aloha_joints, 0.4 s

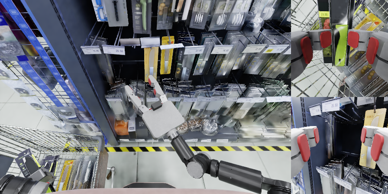R joints -86 99 -153 55 -135 -48 -43, 548 45 994, 85 50 18, 51 -86 0, 106. L joints -54 -97 105 -121 34 83 -57, 182 570 595, 11 33 -94, 71 -69 -16, 22. Torso joints 47. Base. Camera 80 1 1461, 64 2 -77, 1 -100 -2
[-0.934, -1.687, 1.824, -2.115, 0.594, 1.457, -0.991, 0.20, -1.507, 1.723, -2.669, 0.963, -2.350, -0.841, -0.751, 1.00, 0.047, 0.000, 0.000, 0.000]

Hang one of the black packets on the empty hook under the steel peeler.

[-0.720, -1.975, 2.188, -2.101, 1.312, 1.297, -1.331, 0.20, -1.507, 1.723, -2.669, 0.963, -2.350, -0.841, -0.751, 1.00, 0.047, 0.000, 0.000, 0.001]
